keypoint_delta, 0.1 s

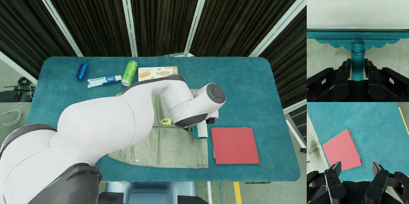R 619 689 40, -45 86 22, 78 50 -37, 62. L 146 776 201, -14 99 0, 0 0 -100, 26. Camera 867, 0 93 36, 100 0 0

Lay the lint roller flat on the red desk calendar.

R505505501496498500504502497 L500500500500500526500500474
